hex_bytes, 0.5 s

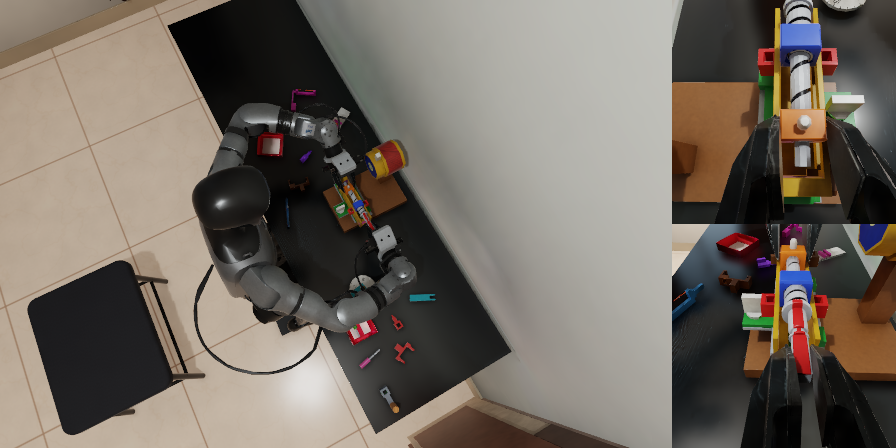R 94 1127 316, -43 37 82, 88 -4 47, 10. L 32 1127 433, 36 66 -66, -88 1 -47, 26. Camera 1257, 0 96 28, 100 0 0

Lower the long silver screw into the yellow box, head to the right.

79F7FD82A8008AF829FFF7F57F48057FB74B7EEFFF
